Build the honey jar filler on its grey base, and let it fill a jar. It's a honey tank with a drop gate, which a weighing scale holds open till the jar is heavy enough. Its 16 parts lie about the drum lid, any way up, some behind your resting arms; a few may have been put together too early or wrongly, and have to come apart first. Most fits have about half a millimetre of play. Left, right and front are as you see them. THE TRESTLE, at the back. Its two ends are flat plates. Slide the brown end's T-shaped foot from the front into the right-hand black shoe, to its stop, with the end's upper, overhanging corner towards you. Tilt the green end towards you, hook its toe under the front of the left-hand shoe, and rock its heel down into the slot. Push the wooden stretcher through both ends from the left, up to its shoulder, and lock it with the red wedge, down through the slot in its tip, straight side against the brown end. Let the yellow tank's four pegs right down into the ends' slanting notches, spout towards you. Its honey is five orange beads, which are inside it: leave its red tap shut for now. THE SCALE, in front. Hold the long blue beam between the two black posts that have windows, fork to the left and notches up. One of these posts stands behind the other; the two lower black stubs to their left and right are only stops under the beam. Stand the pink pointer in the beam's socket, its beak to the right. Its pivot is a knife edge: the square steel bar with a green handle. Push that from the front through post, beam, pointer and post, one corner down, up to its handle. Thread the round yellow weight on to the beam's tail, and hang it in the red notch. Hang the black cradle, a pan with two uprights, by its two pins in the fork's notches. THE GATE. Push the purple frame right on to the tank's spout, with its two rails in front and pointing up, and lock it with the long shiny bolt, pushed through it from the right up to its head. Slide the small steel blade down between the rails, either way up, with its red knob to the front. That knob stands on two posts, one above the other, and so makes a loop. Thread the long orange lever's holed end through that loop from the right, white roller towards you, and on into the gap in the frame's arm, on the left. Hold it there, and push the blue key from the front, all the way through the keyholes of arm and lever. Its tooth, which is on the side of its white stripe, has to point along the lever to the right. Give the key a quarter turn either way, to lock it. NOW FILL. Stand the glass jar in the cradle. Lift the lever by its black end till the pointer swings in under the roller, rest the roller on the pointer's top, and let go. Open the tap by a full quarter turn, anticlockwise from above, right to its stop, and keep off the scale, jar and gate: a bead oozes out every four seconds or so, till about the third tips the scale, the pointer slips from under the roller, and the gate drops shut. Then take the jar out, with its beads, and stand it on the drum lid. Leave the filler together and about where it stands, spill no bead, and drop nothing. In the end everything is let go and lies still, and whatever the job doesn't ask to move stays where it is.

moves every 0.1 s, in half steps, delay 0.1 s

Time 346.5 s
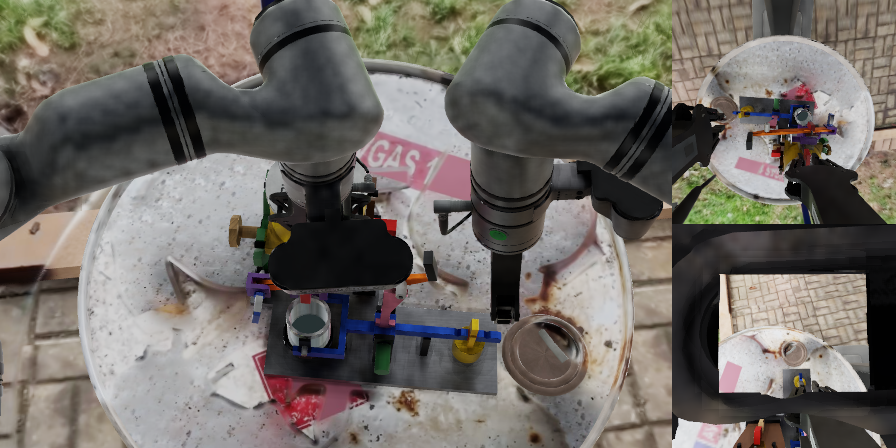C559 R536676333515599499492500400018e569599308 L494670351500597526400500502021e445589311

hold
hold
hold
hold
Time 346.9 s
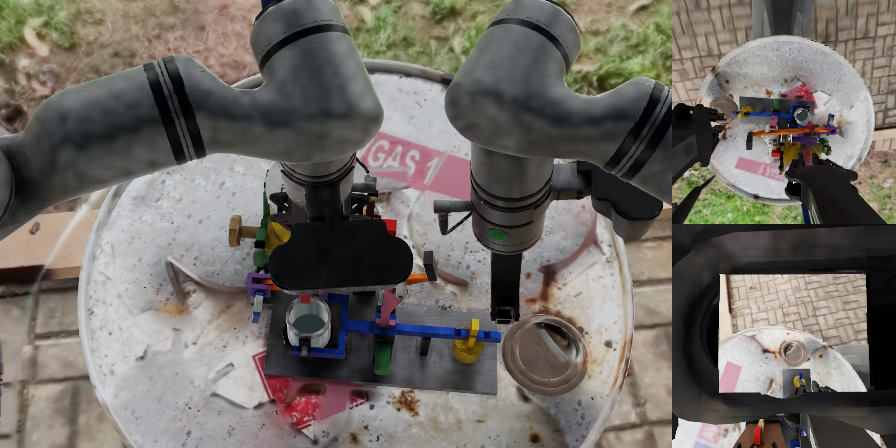C559 R536676333515599499492500400018e569599308 L494670351500597526400500502021e445589311

hold
hold
hold
hold
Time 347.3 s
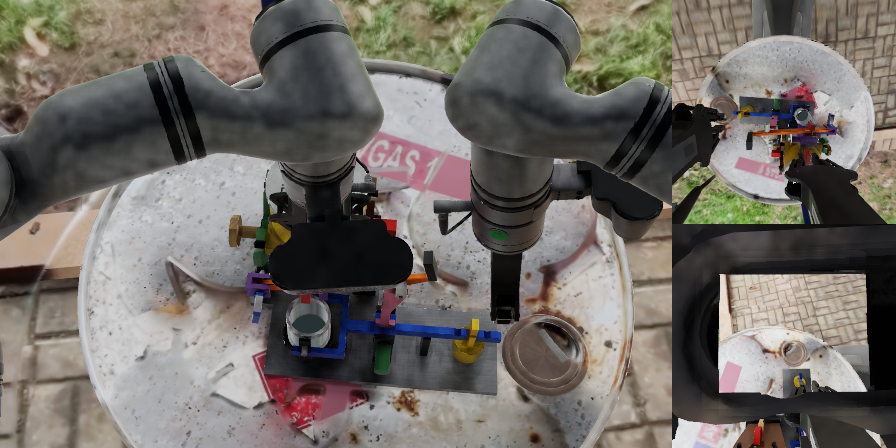C559 R536676333515599499492500400018e569599308 L494670351500597526400500502021e445589311

hold
hold
hold
hold
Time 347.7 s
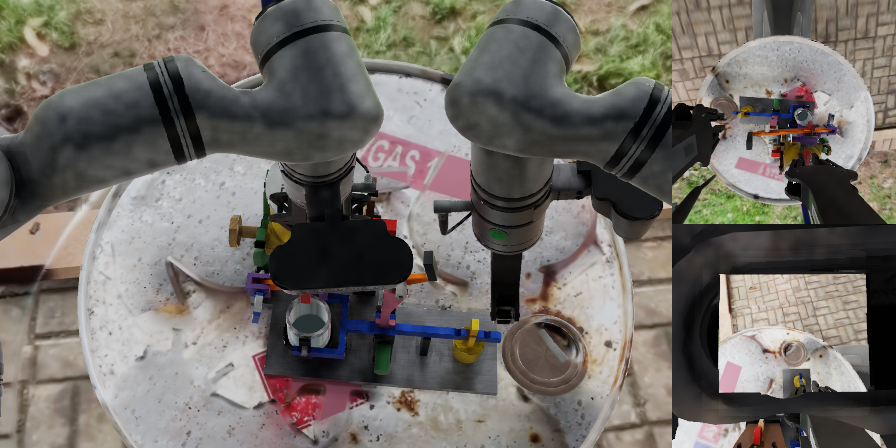C559 R536676333515599499492500400018e569599308 L494670351500597526400500502021e445589311

hold
hold
hold
hold
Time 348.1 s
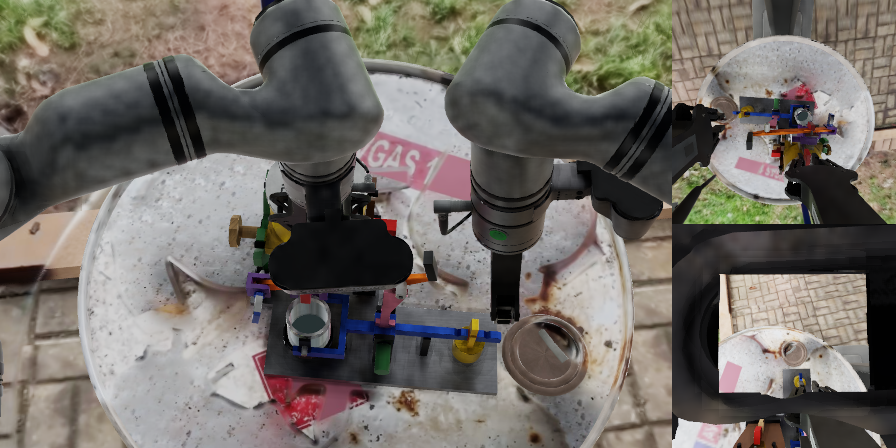C559 R536676333515599499492500400018e569599308 L494670351500597526400500502021e445589311

hold
hold
hold
R500500500500500500505 L500472494500504500531
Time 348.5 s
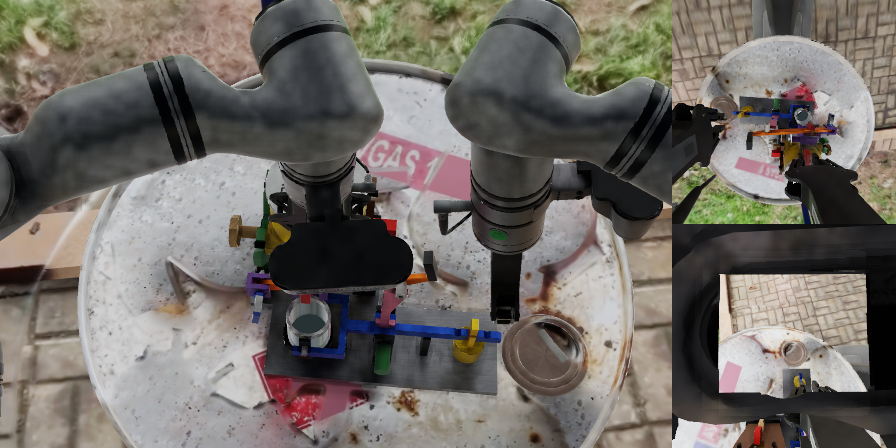C559 R536676333515599499492500400018e569599308 L494670351500597526400500502021e445588311

R500500500500500500505 L499446486502506502531
L492430493510526503520
L486430499514548505505
L475440510522566507500
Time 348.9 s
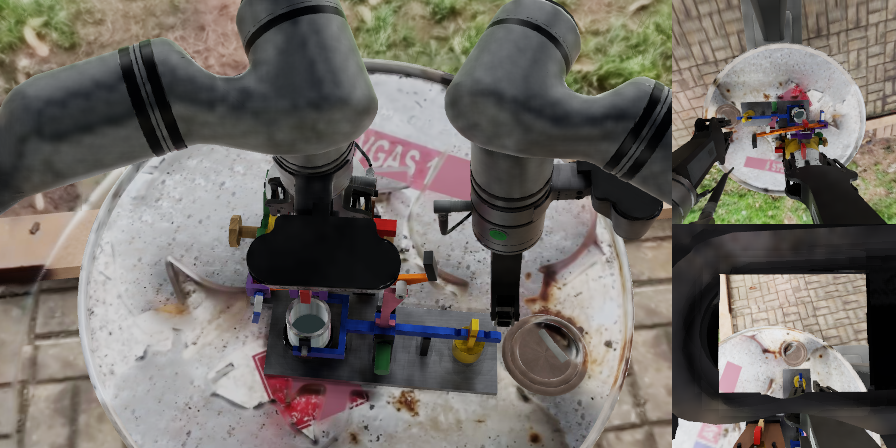C559 R536676333515599499492500400023e569599308 L493657349504595531403497523051e439583308

L469452516529578508500
L463464520535582512500
L463470518539582514500e396518464
L461476514541580517500e397526456
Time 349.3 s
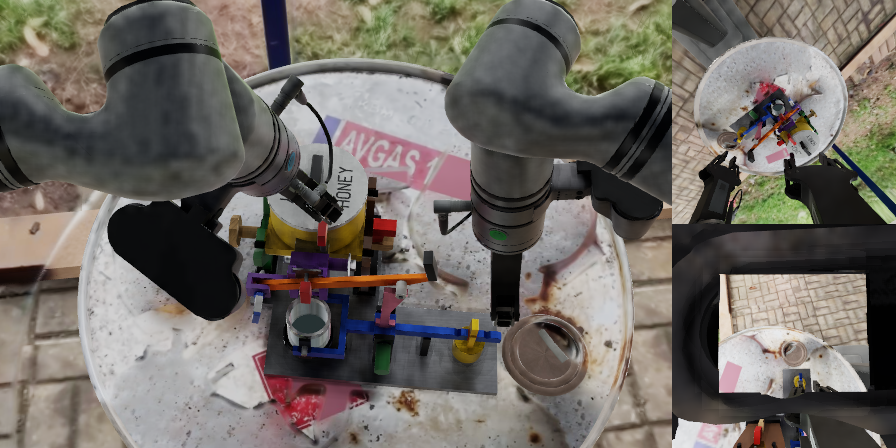C559 R536676333515599499492500400023e569599308 L489649351521587545438477575052e421582301

L457482513543576519500
L456482507545574521500
L456482505547572521500
L456486501550566523500
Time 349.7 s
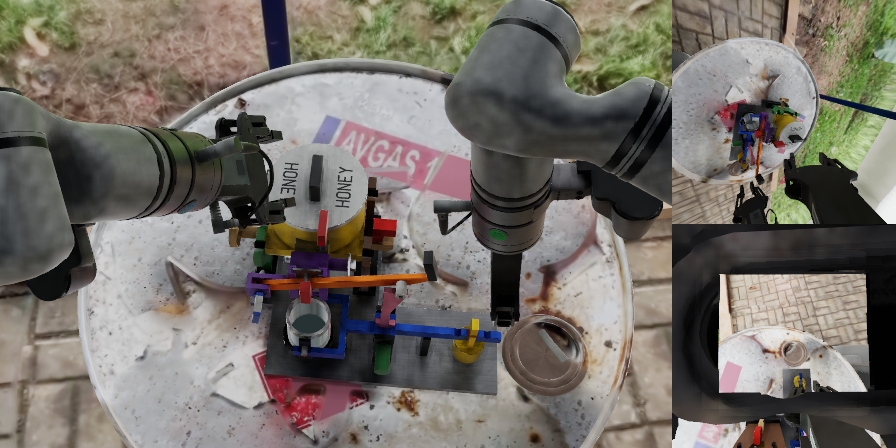C559 R536676333515599499492500400023e569599308 L483644352540573555496442581052e402586288

L456490497550560523500
L458494495548554523500e444534409
L461496490543548519500e453544419
L467502484541544519500
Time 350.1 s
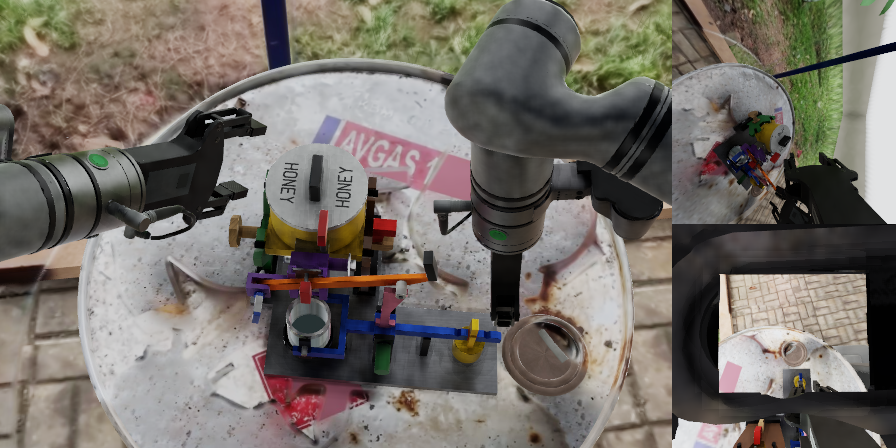C559 R536676333515599499492500400023e569599308 L477640351554560559540420544052e389593270

L469502482541540515500
L472504476545538517500
L472504476547536515500
L478508465553536519500
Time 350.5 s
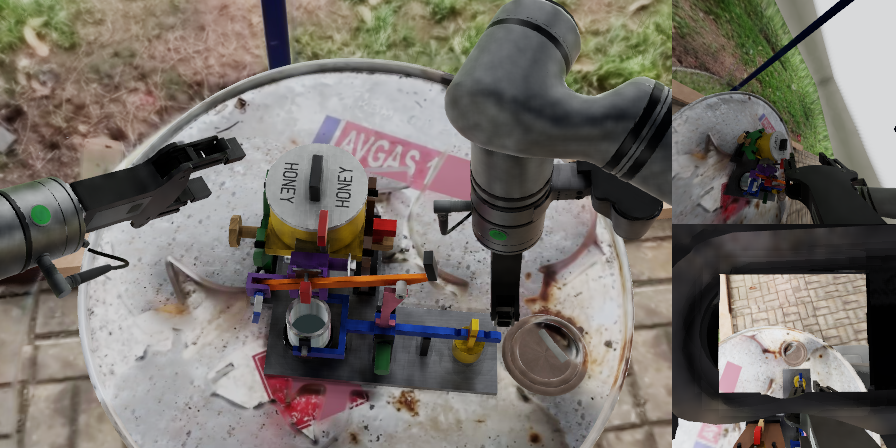C559 R536676333515599499492500400023e569599308 L472639347565547560561421495052e385610255

L479512459555534519500
L485528449560528522500
L488536443561524522500e572646403
L500562434558514522500e607640389
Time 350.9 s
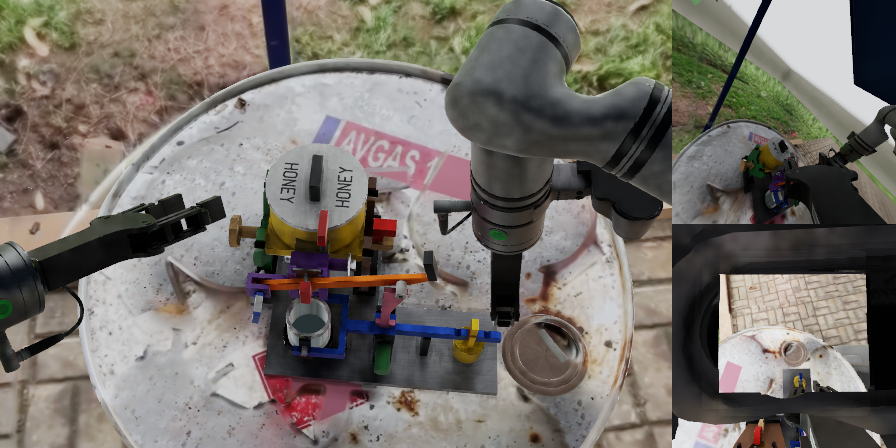C559 R536676333515599499492500400023e569599308 L468644337572532561568450447052e394635238

L508576435553506519500
L514596441541498517500
L515604451533490516500
L518612461525488512500e668534429
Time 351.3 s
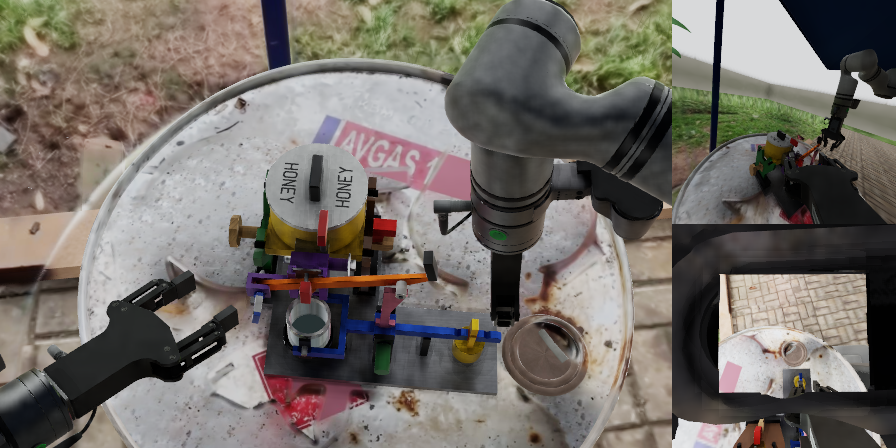C559 R536676333515599499492500400023e569599308 L472663325569521569572486432052e420654218

L516614471519486509500e642516459
L519604485512488507500
L522594495508492505500
L525560512506496504500
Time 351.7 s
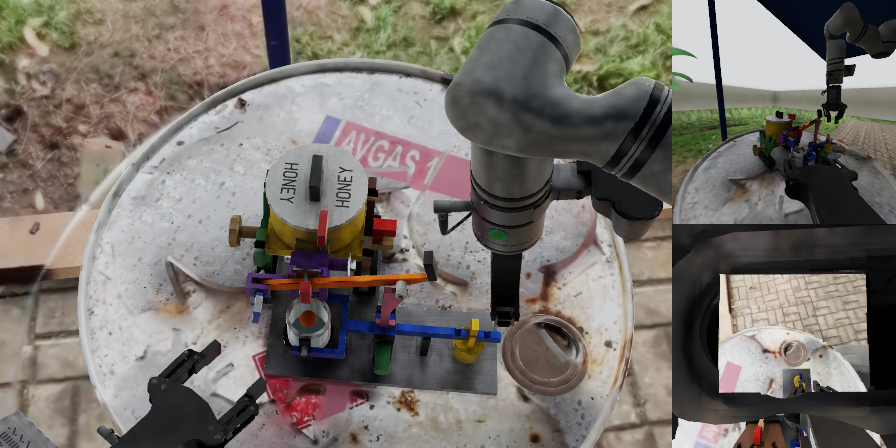C559 R536676333515599499492500400023e569599308 L475686321563517576577500437052e442658211

L530532526e497510512
L519510521e482502505
L502504504
hold
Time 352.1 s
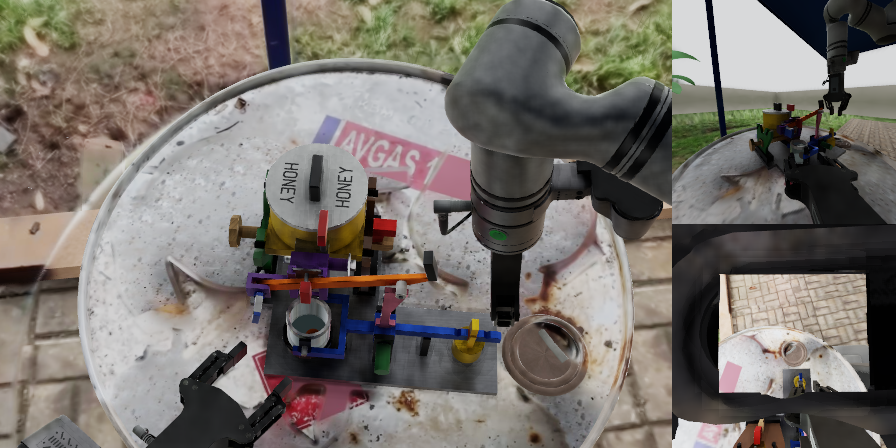C559 R536676333515599499492500400023e569599308 L479690324562517577578500437052e444660213

hold
hold
hold
hold
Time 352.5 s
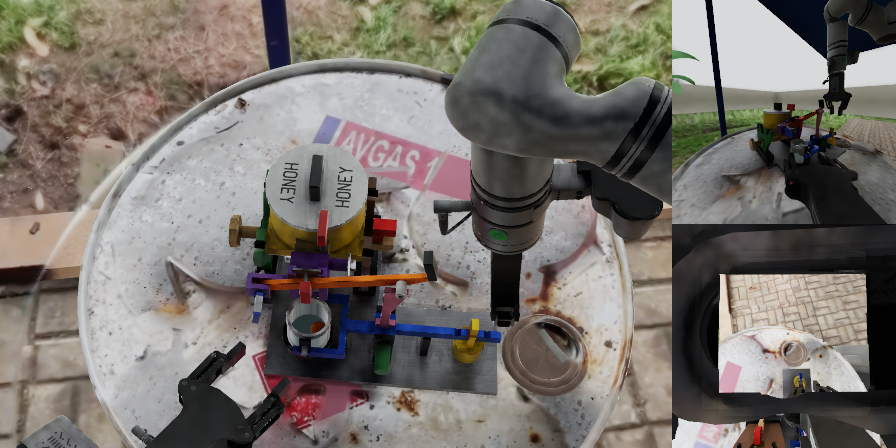C559 R536676333515599499492500400023e569599308 L479690324562517577578500437052e444660213

hold
hold
hold
hold
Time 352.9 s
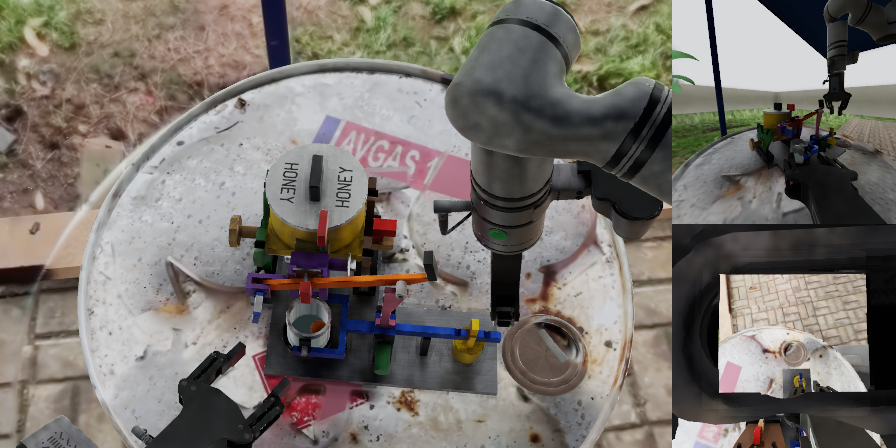C559 R536676333515599499492500400023e569599308 L479690324562517577578500437052e444660213

hold
hold
hold
hold
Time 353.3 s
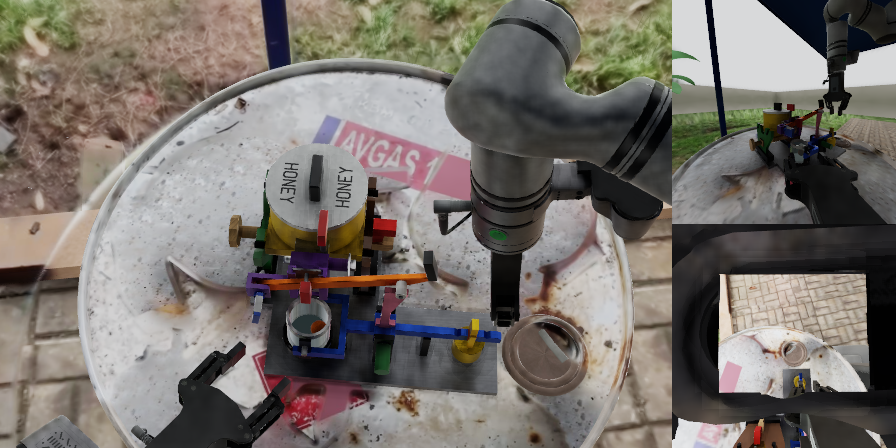C559 R536676333515599499492500400023e569599308 L479690324562517577578500437052e444660213

hold
hold
hold
hold
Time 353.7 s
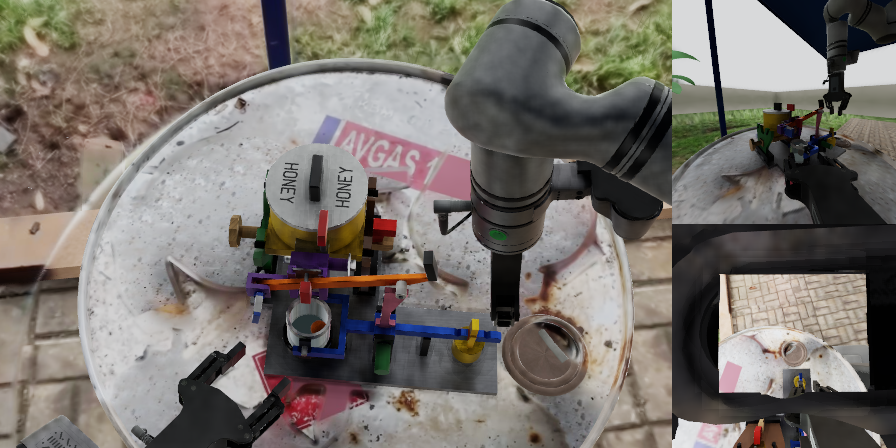C559 R536676333515599499492500400023e569599308 L479690324562517577578500437052e444660213

hold
hold
hold
hold
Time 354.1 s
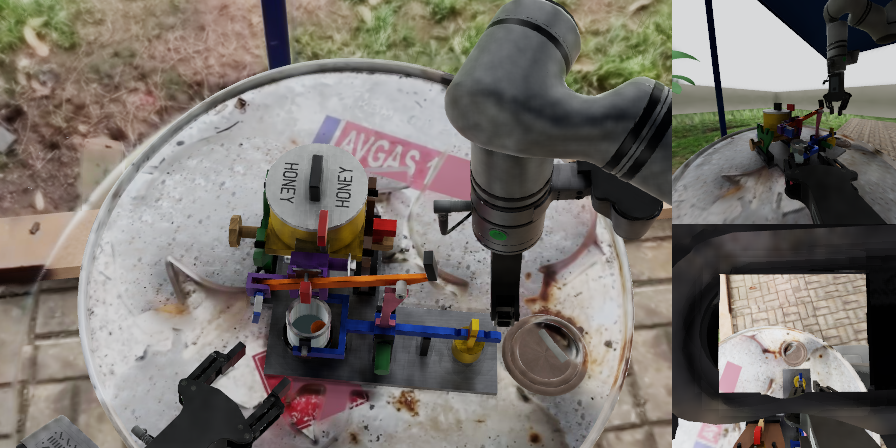C559 R536676333515599499492500400023e569599308 L479690324562517577578500437052e444660213

hold
hold
hold
hold
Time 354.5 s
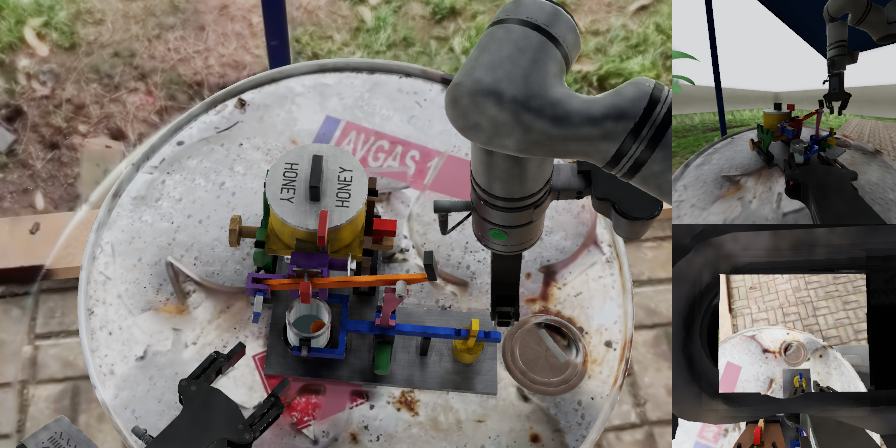C559 R536676333515599499492500400023e569599308 L479690324562517577578500437052e444660213

hold
hold
hold
hold
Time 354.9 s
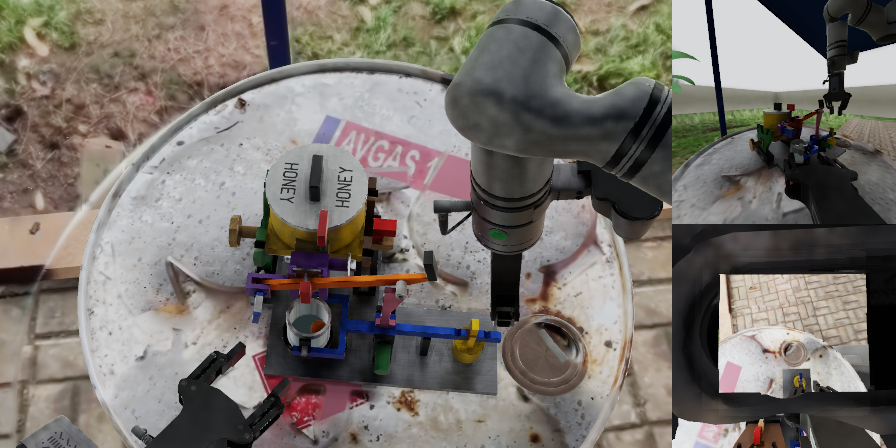C559 R536676333515599499492500400023e569599308 L479690324562517577578500437052e444660213

hold
hold
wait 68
R502512500 L504502506
R504524500 L509504511
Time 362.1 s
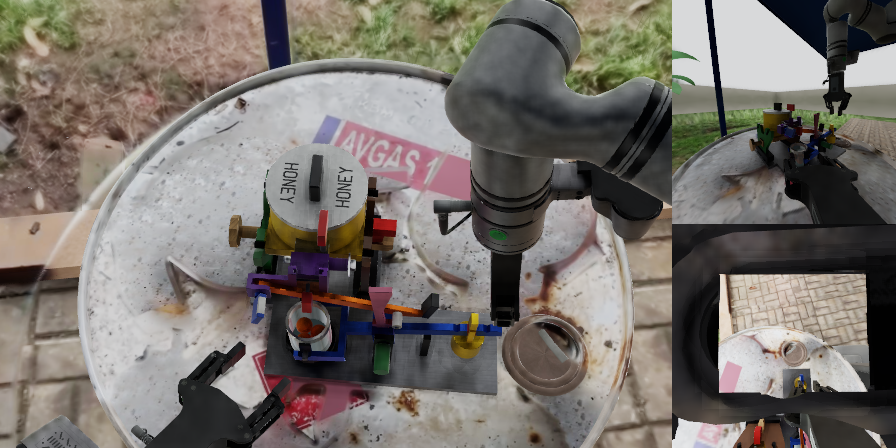C559 R536676333515599499492500400023e569600309 L479690324562517577578500437052e444660213

R506542500 L515506519
R508552500498500498500 L520506525e471504510
R510556497 L522506529e463504512
R508556498 L520510529
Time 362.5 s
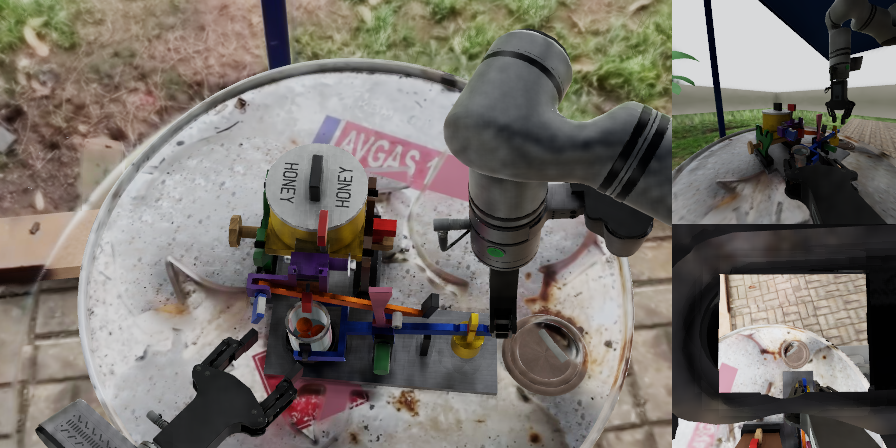C559 R538685334515599498492500400023e570604309 L482691329562517577578500437052e442661215

R508544498 L522508531
R506534498 L526506530
R504518500 L526506528e471508524
R502506498 L524506527e463506522
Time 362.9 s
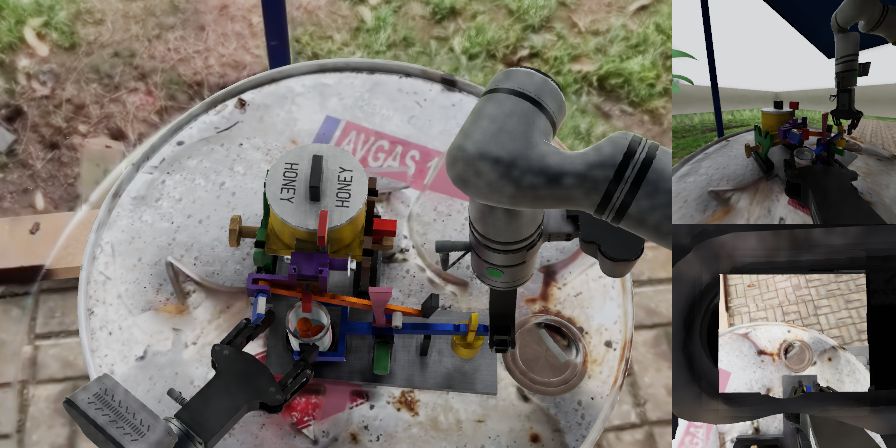C559 R539693333515599498492499400023e571609309 L488692336562516577578500437052e439664220

L513506519
L511504515
L508504507
L504502502e486498505
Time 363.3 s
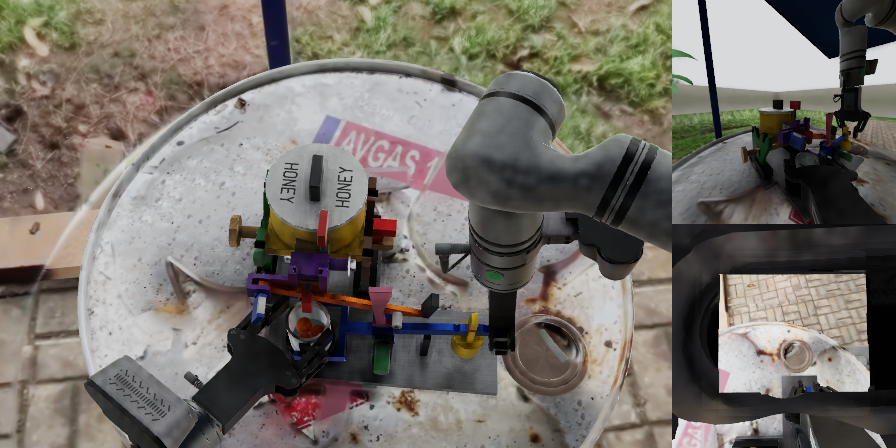C559 R539693333515599498492499400023e572609309 L490693339562517577578500437052e435665223

Le484498501
hold
hold
hold
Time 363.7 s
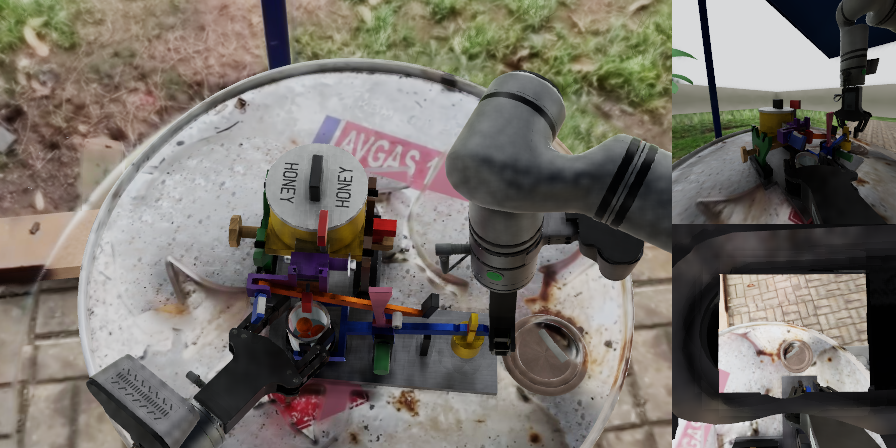C559 R539693333515599498492499400023e572609309 L490693339562517577578500437052e434665224

R500500500500500500476 L502500500500500500460
R500500500500500500476 L502500500500500500460
R500500500500500500488 L500500500500500500460
R500500500500500500492 L500500500500500500460
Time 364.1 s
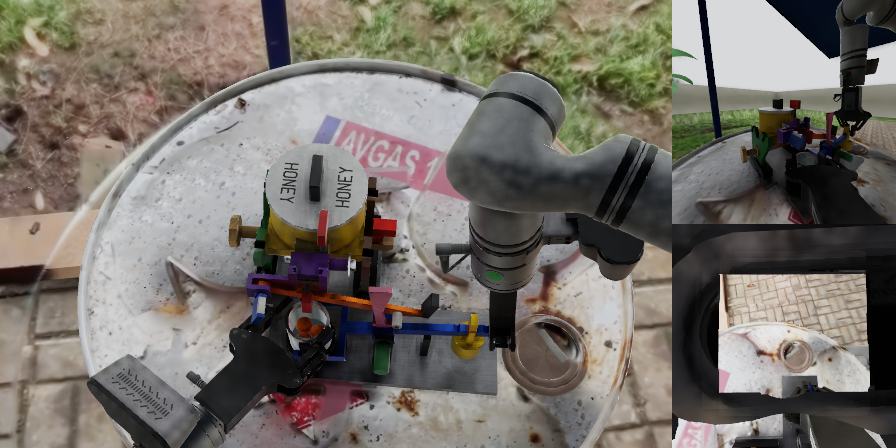C559 R539693333515599498492499400008e572609309 L490693339562517577578500437046e434664224

R500500500500500500492 L500500500500500502460
R500500500500500500492
hold
hold
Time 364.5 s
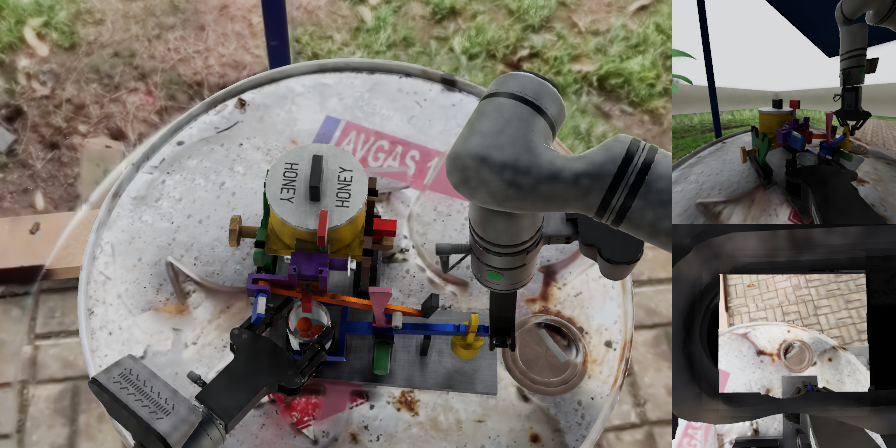C559 R539693333515599498492499400008e572609309 L490693339562517577578500437046e433664224

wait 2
L500494500
L500488500
L490490501
L482494501e470492504
L478496501e466492504
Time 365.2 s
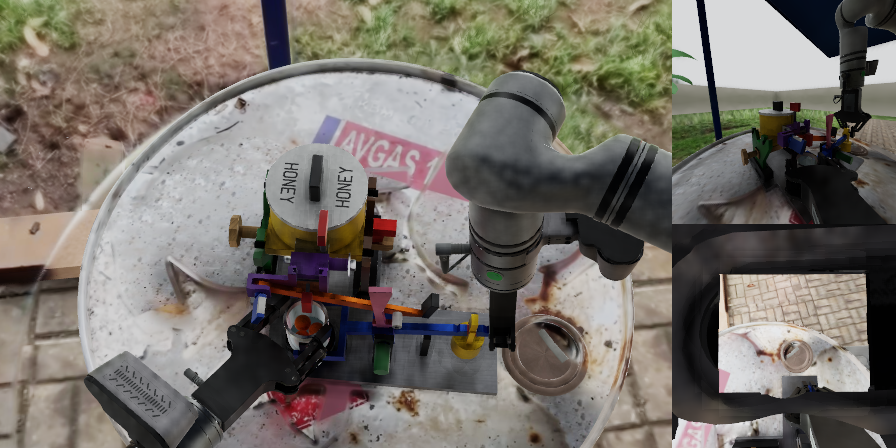C559 R539693333515599498492499400008e572609309 L488692339562517577578500437046e431664224

L478498501
L476500501
L478500501
L480500501
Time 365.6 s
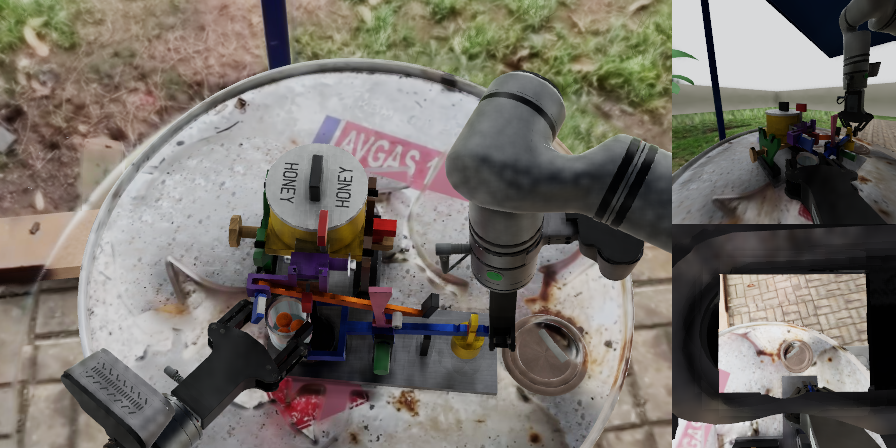C559 R539693333515599498492499400008e572609309 L484691339562518577578501437046e427663224

L480500501
L486500501
L490500501
L488500501e482494505
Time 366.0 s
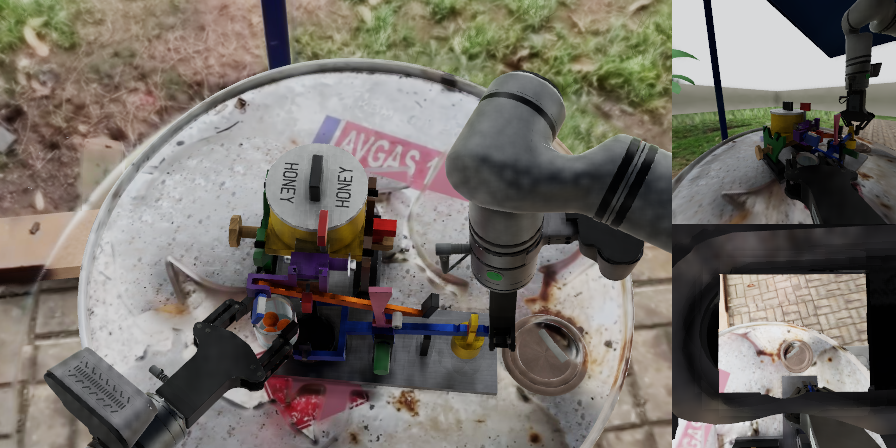C559 R539693333515599498492499400008e572609309 L481691339562517577578501437046e425662224

L484500501e480494505
L490500501
L490500501
L486498501
